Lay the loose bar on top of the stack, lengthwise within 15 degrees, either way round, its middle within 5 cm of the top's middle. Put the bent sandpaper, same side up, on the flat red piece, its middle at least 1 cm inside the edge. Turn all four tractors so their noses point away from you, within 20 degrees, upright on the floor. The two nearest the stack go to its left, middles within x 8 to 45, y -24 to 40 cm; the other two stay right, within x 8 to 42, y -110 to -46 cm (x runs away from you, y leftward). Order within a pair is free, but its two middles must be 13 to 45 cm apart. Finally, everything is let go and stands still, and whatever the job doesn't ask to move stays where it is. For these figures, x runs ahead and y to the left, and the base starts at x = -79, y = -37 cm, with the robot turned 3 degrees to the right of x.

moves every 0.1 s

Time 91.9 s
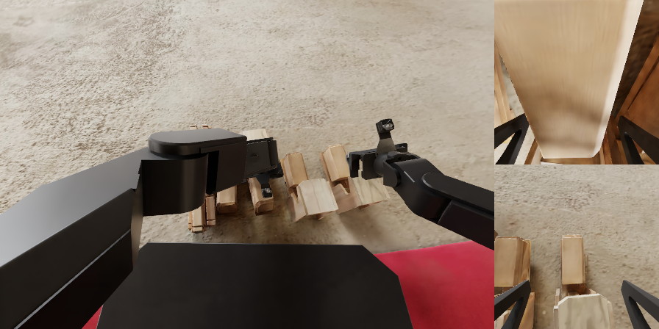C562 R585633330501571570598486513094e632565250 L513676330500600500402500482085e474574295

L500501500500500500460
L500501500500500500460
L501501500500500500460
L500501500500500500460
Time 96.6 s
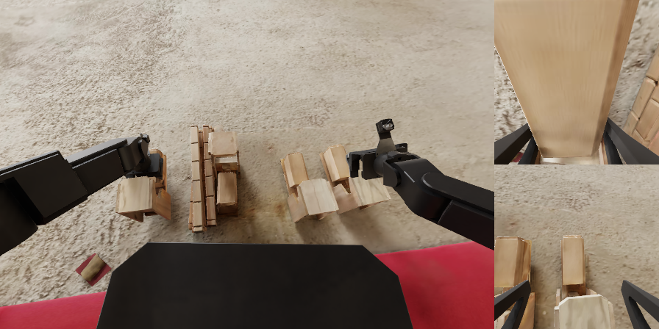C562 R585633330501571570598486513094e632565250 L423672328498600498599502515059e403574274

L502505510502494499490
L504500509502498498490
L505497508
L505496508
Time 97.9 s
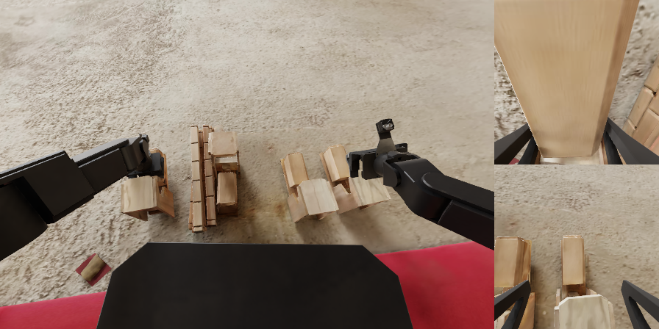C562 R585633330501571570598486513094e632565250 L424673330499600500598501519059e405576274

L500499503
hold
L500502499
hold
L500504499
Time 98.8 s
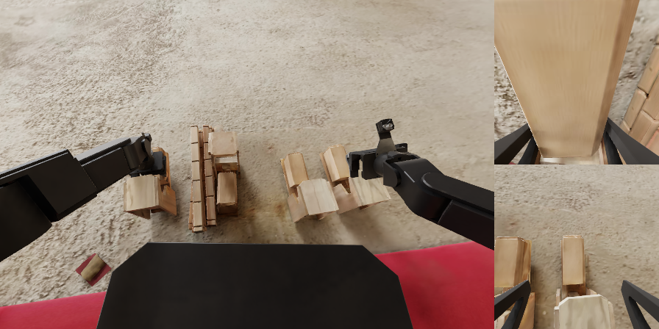C562 R585633330501571570598486513094e632565250 L425674331500600501598500518059e407576275

L494508497
L495508497
L496509497
L497509497
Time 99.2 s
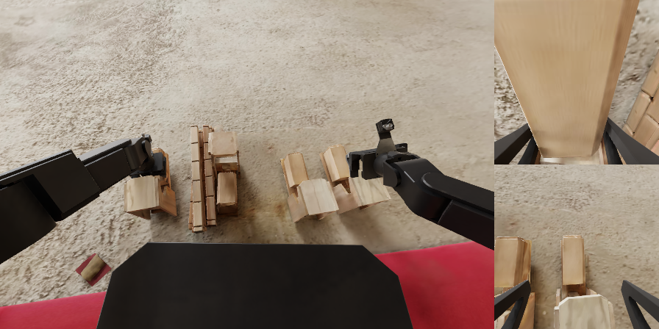C562 R585633330501571570598486513094e632565250 L425675331500600501598500518059e408577275

L496509497
L495508496
L496509496
L500500500500500500490
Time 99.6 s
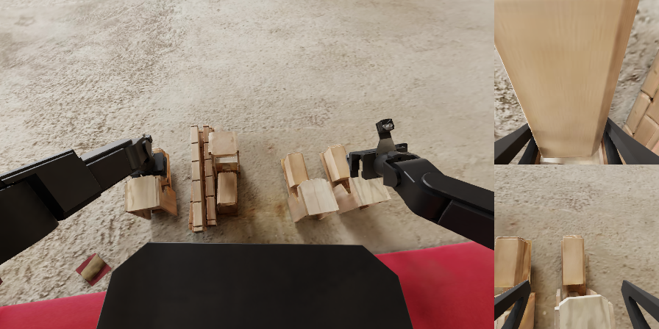C562 R585633330501571570598486513094e632565250 L425676332501600500598499518059e408577276

hold
hold
hold
L498501500500500500538
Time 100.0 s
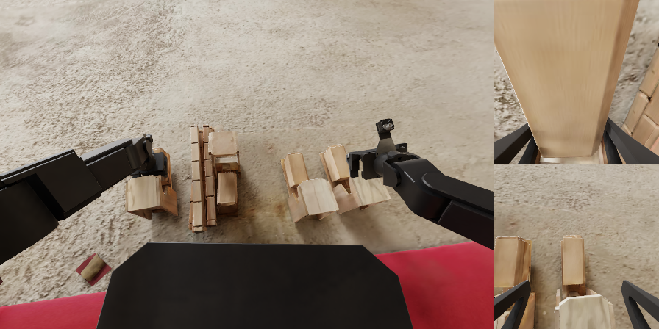C562 R585633330501571570598486513094e632565250 L426676332501600501598499518061e408577276

L498501499500500500538
L498501499500500500532
L498505495499500501511
L497507493
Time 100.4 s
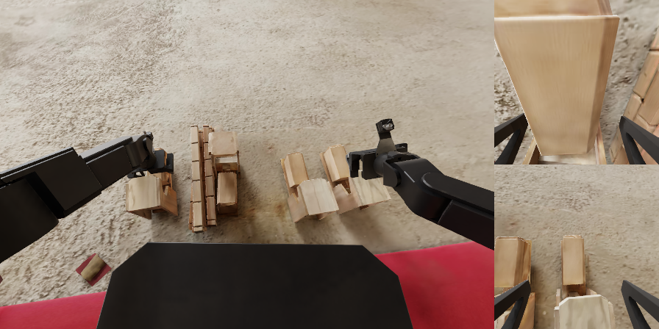C562 R585633330501571570598486513094e632565250 L426674333501600502598498518095e408576276

L497506494
L497504496
L498504497
L498504497
L498503497
L498503497
L500503497
L500503497
L500503498
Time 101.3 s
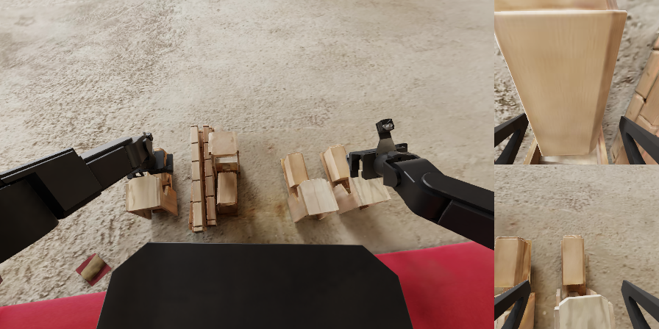C562 R585633330501571570598486513094e632565250 L426675333501600501598499518095e408576276

L500502499
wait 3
L500495500
L500489500
L502473502503501500500
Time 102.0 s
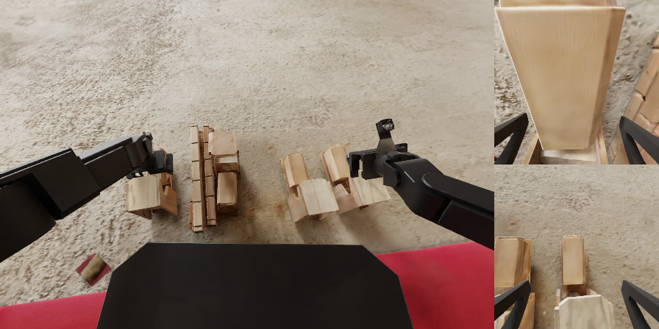C562 R585633330501571570598486513094e632565250 L426672332500600501598500519095e406575275

L501462503506501500500
L503449506513504502500
L507443508518505503500
L516444510518514503500
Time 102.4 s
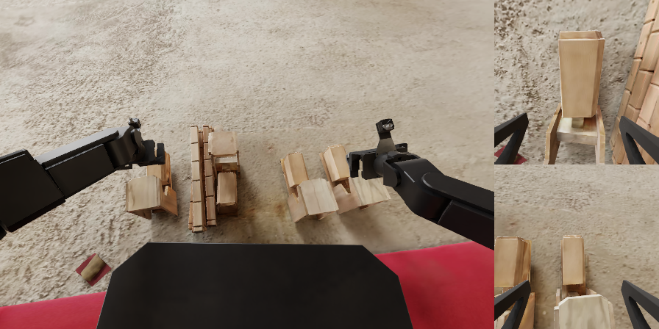C562 R585633330501571570598486513094e632565250 L424654334493598519599504516095e395569269

L517448512517520506500
L516460511509528507500e486481499
L514467513502535508500e490477507
L509478515497536508500
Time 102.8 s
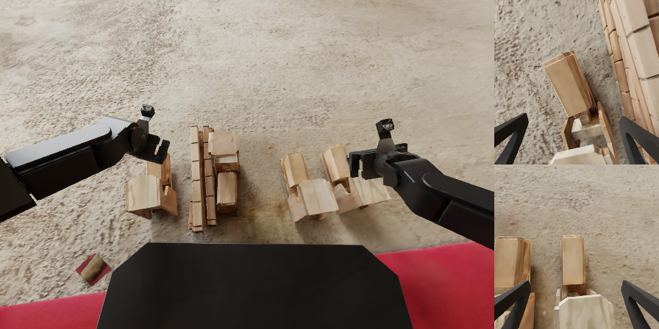C562 R585633330501571570598486513094e632565250 L431642337496596529595513471095e390562269

L506486514493538510500
L504493513492537510500
L506495514493536509500
L512496512494537508500
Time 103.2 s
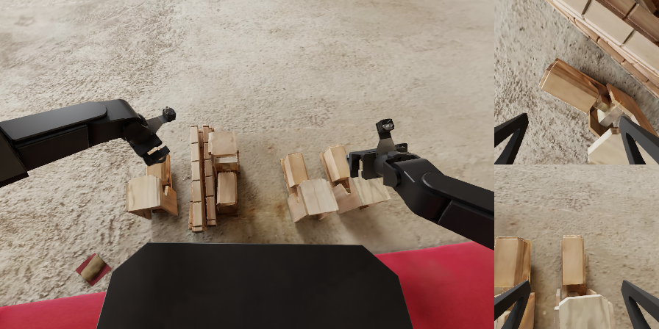C562 R585633330501571570598486513094e632565250 L435640338498598518560516421095e392553278

L522496511494539506500
L525496509495539504494e521493527
L525495509496538504494e523493526
L530496505496537503494
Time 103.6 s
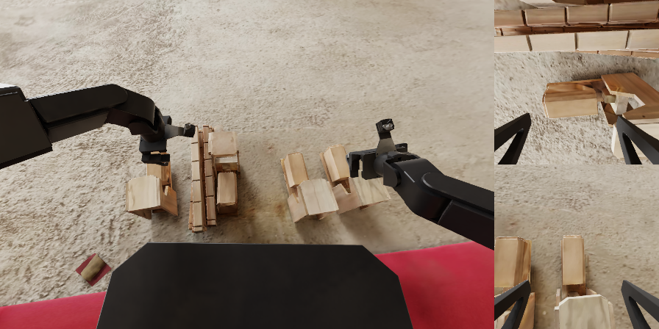C562 R585633330501571570598486513094e632565250 L444641337499600508503508400088e401550288

L533493506497539503500
L539493502497540501500
L540494500498540501500
L544494495498540501494
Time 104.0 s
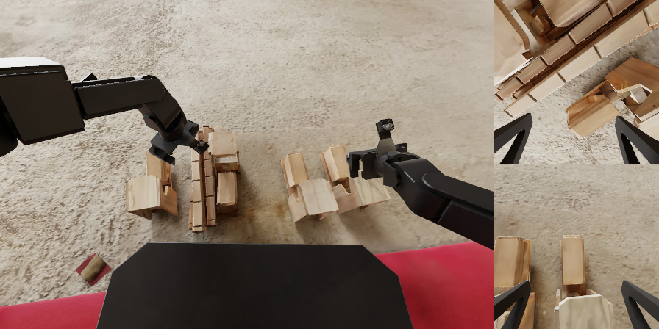C562 R585633330501571570598486513094e632565250 L456641335499600503446502416084e413545299

L549493492498542500494
L554494489499543499500e539487523
L553495487499543500500e542485522
L548501485499538500500
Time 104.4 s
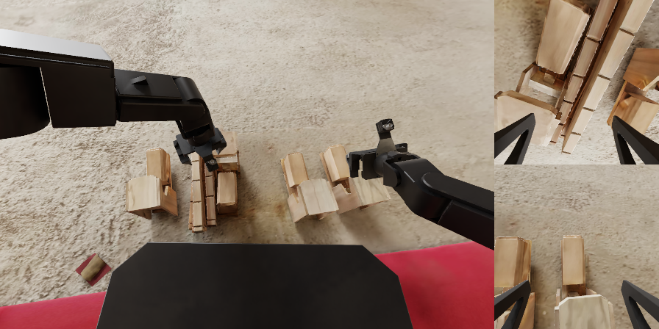C562 R585633330501571570598486513094e632565250 L472641331500600500411500455080e426541306

L541503488500534500500
L528505492500524500500
L517504495500514501500
L509501501501507500500e506504501
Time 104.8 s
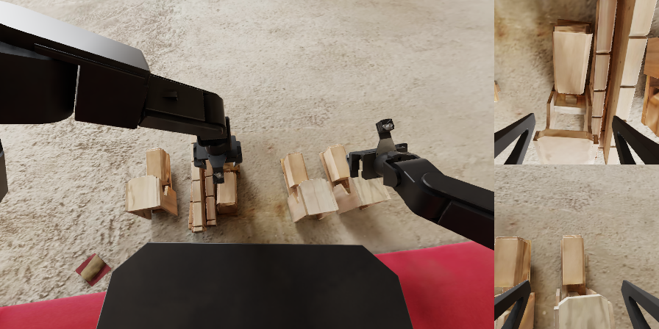C562 R585633330501571570598486513094e632565250 L483645327499600499401499490080e439540310

L506497504502503500500e500503500
L506497502
L503500498
L503500497
L503500498
